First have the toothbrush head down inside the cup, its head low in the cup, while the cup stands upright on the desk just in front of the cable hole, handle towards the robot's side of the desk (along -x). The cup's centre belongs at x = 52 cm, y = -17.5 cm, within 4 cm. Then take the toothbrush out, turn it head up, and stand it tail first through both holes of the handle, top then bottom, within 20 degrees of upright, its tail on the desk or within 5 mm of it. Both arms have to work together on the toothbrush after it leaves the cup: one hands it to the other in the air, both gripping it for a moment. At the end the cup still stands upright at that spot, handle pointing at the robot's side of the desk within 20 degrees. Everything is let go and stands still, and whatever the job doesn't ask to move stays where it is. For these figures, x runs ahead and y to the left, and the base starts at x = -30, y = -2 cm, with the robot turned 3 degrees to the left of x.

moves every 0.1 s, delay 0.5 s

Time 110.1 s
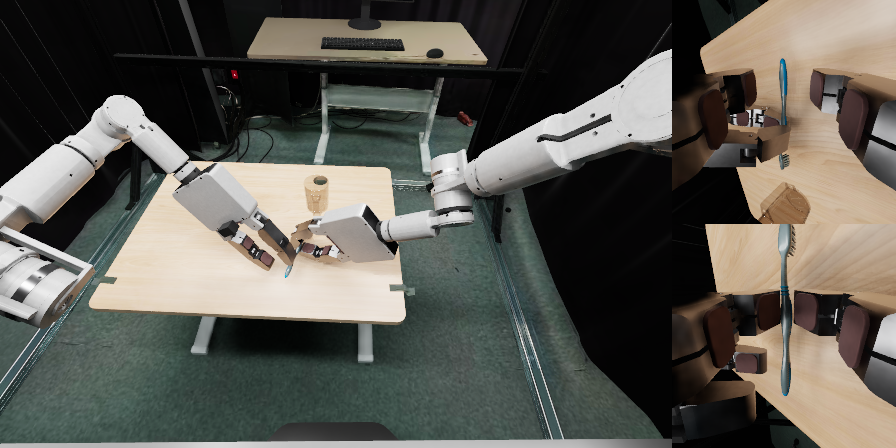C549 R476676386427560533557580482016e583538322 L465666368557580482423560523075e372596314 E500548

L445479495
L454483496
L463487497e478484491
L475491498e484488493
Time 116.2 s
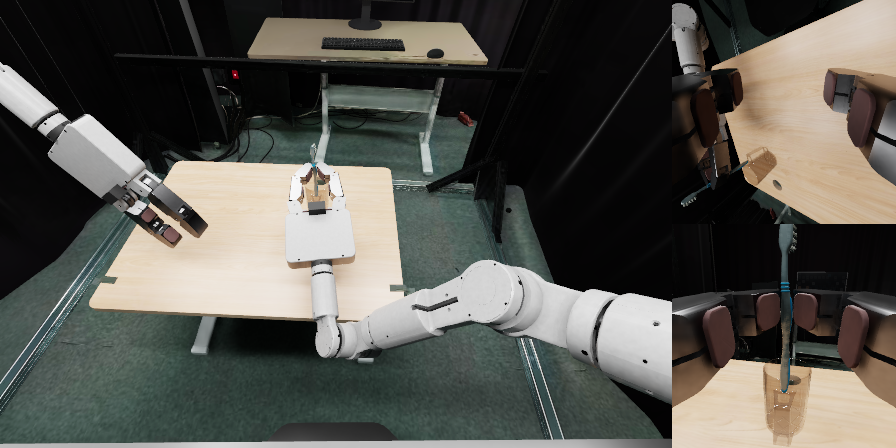C549 R487635420490481598599500511015e557599304 L417640365557580482424560524102e347576308 E500548

R502508500
R501507500
R500505499
R500503499
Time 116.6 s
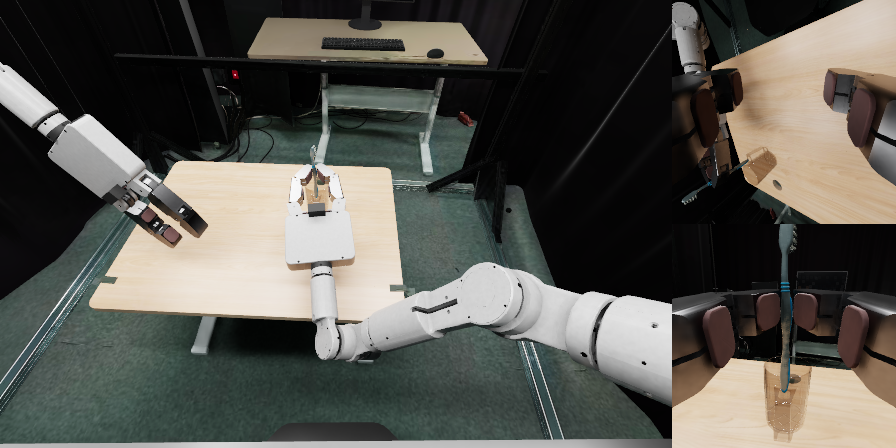C549 R486635420489481598599500511015e557600304 L417640365557580482424560524102e347576308 E500548

hold
hold
hold
R500503500e500504499 L500503500e499504499
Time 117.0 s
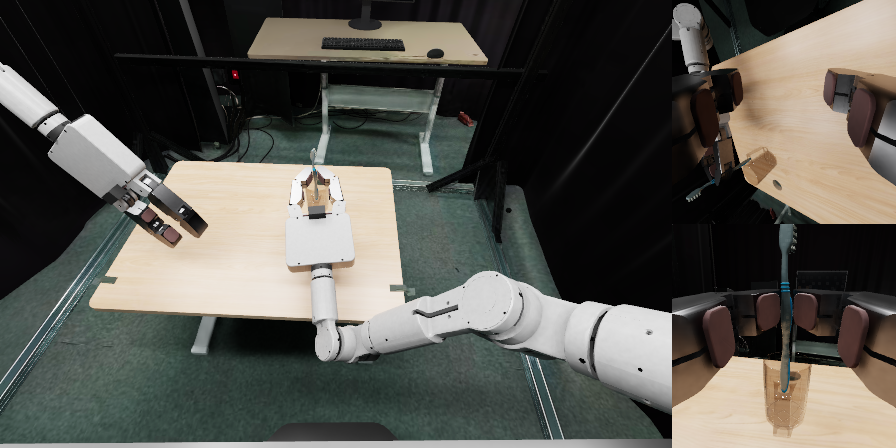C549 R487638420490481598599499510015e558603303 L417640365557580482424560524102e347576308 E500548

R500506500e499507499 L500506500e499507499
R500507500e499508500 L500507500e499508499
R500507500e499508502 L500507500e498509500
R501508499e500508505 L501507500e498510500
R501508499e500507507 L501507500e497510500
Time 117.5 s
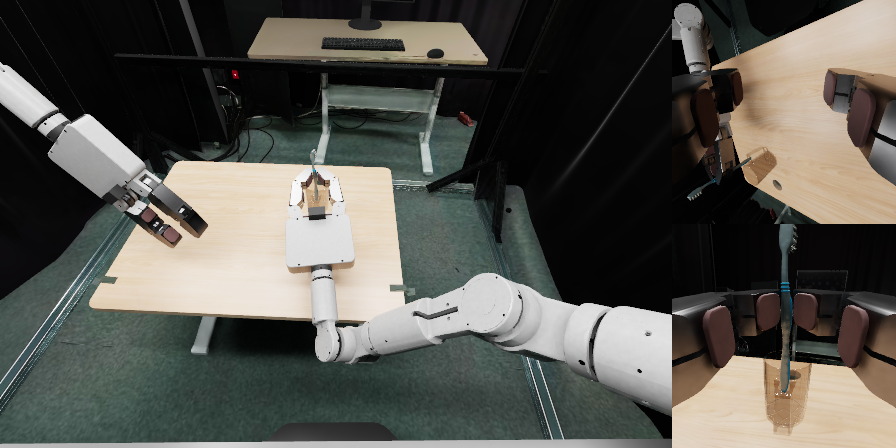C549 R487639420490481598599499510015e558604302 L417641365557580482424560523102e347576308 E500548

R500508500e500507509 L501507500e496510500
R498508500e500509506 L499509500e497511500
R501507500e500507507 L500507500e497510500
R501508500e500507509 L500507500e496511500
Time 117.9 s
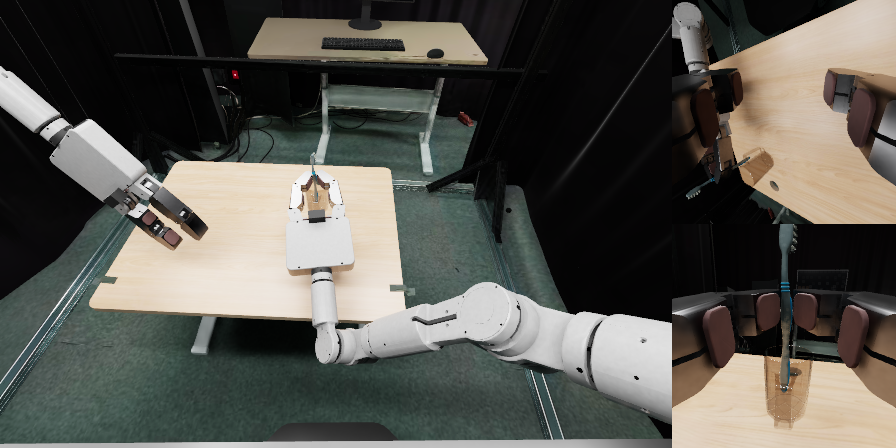C549 R487641420489481598599499511015e558607300 L417643366557580483423560523102e348578307 E500548

R499508500e500509506 L499509500e497511499
R501507500e500507506 L500508500e497510499
R501508500e500507508 L501508500e496511500
R499505500e500506505 L500507500e497509499
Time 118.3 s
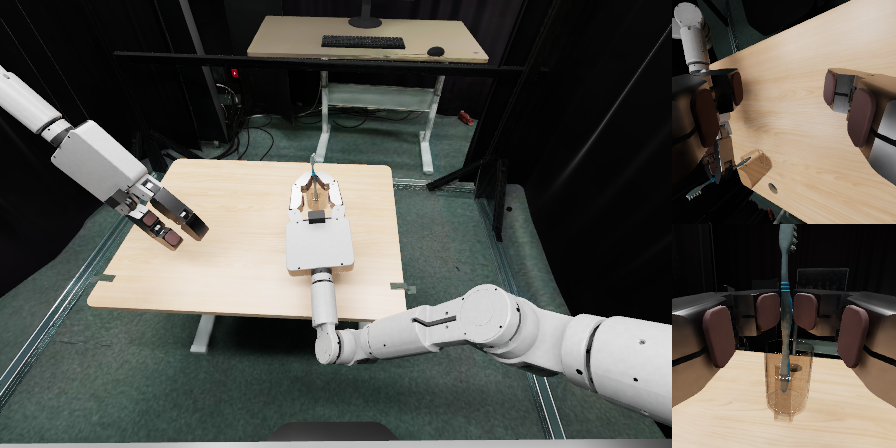C548 R485643419490481598600500510015e556609299 L415645366557580482424560524102e346579308 E500548

R501504500e499504505 L500503499e497506499
R500504500e500503506 L500503500e497506500
R500503500e500503507 L500503500e497506500
R501503500e500502508 L499503500e496506500
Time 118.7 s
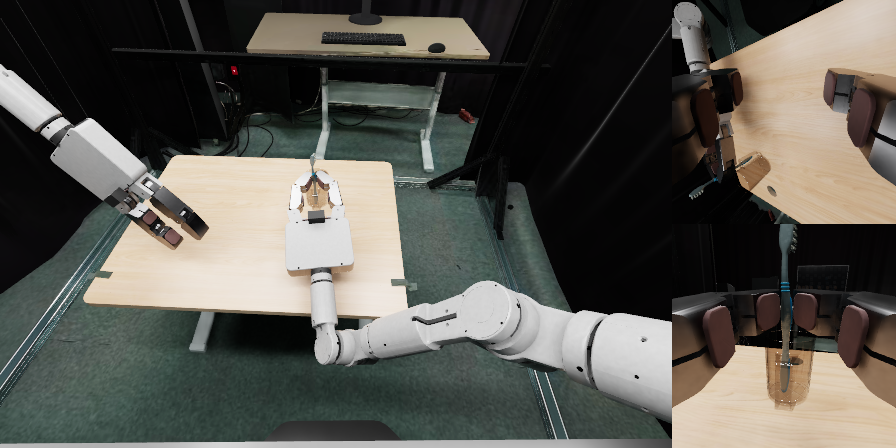C548 R486644421491482598600500509015e555609301 L416645368557580481424560525102e345580312 E500548

R500503500e500502509 L500503500e496506500
R500503500e500503509 L500502500e496506500
R500503500e500502511 L500503500e496506500
R498502500e500503506 L500504500e497506500
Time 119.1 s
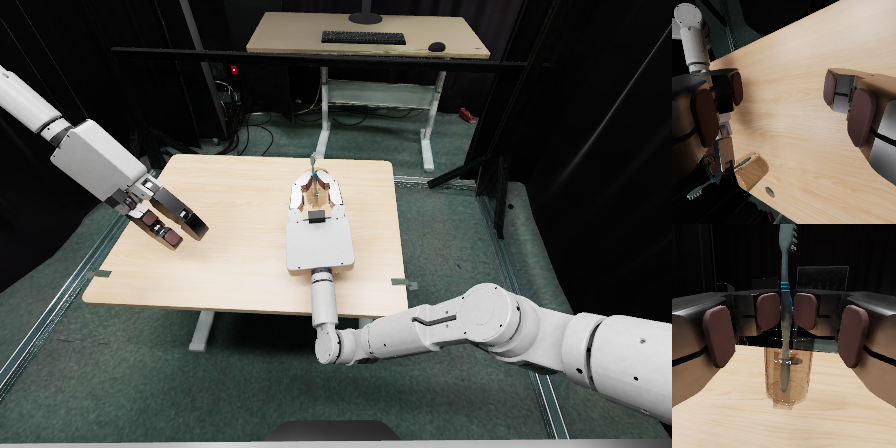C548 R486640422490481598599499510015e556605302 L415642368557580482424560524102e346576310 E500548

R500502500e500503504 L500503500e498505500
R501503500e500503505 L500503500e498505500
R501503500e500503505 L500502500e497505500
R500503500e500503506 L500503500e497505500
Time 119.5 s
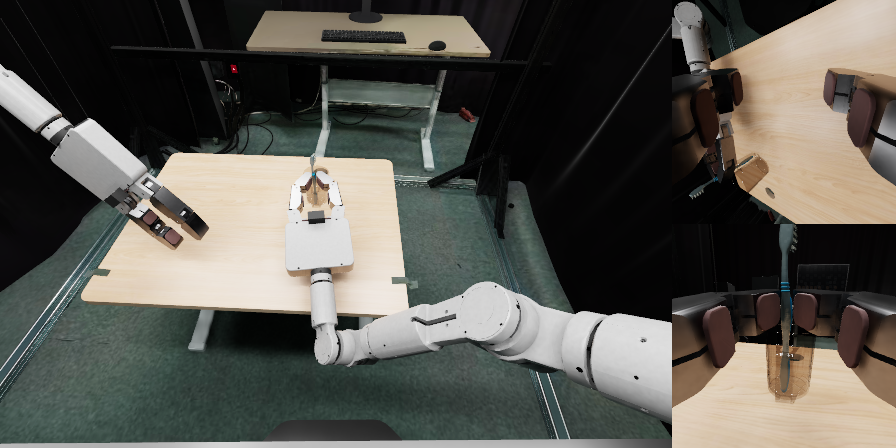C548 R485640422490482598599500510015e556605302 L416641368558580482424560524102e346576310 E500548

R500503500e499503507 L500503500e497506500
R501503500e500503508 L500503500e497506500
R501503500e500502509 L500502500e496506500
R500503500e500503509 L500503500e496506500
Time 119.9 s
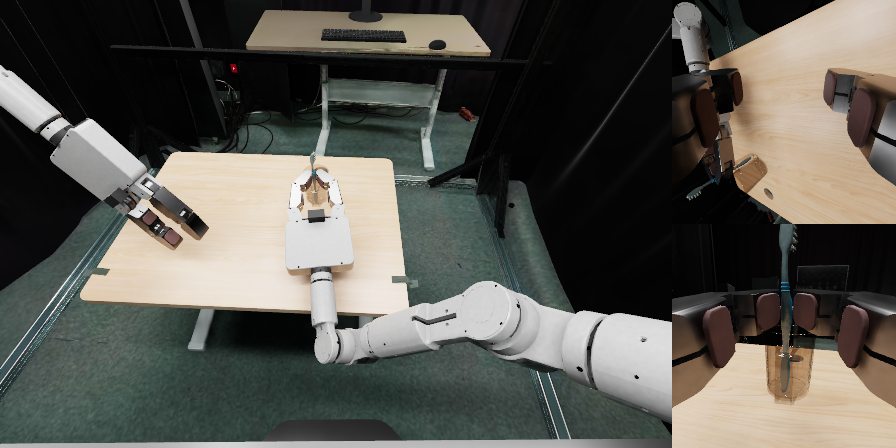C548 R486639420489481598599500511015e557605301 L416642366557580482424560523102e347577308 E500548

R500503500e500503510 L500503500e496506500
R501504500e500502511 L501503500e496507500
R500502499e500501512 Le495506500
R498501500e500502507 L499502500e496505500
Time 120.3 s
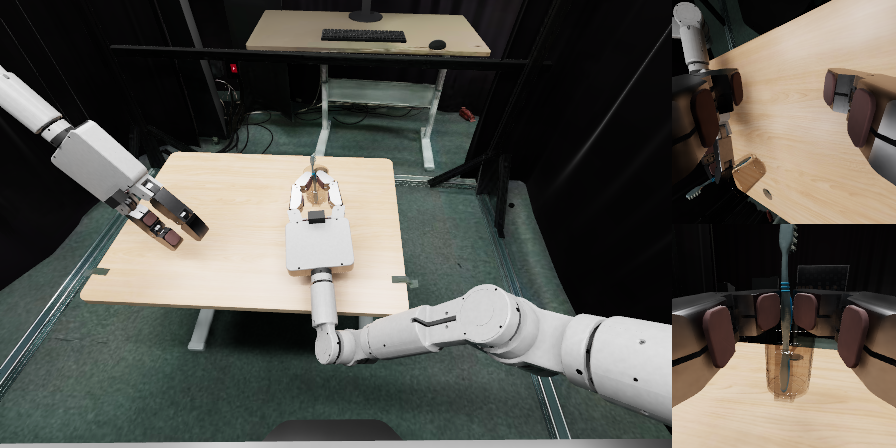C548 R486640420489481598599500511015e557606300 L416642366557580483423560523102e347577308 E500548

Re500500505 Le497503499
Re500500505 Le497503500
Re500500505 Le497503500
Re500500505
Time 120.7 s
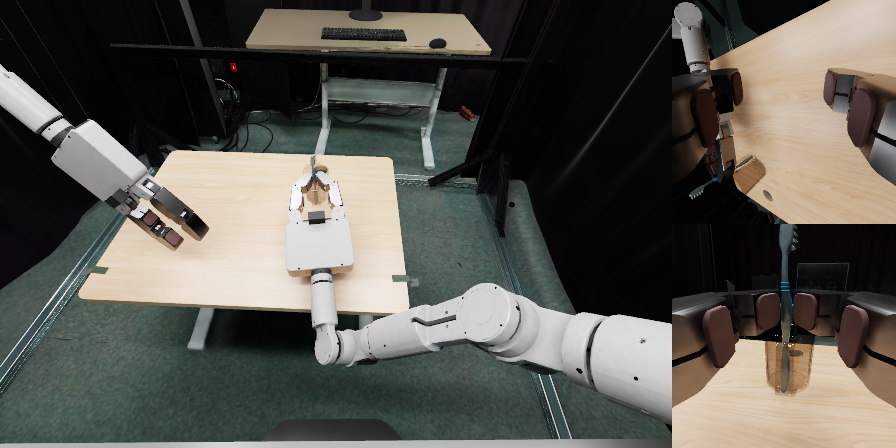C548 R486641420489482598599500511015e557606301 L417642366557580482424560524102e347577308 E500548

Re500501505
Re500500505
Re500500505
Re500500505
Re500500505
R501500501
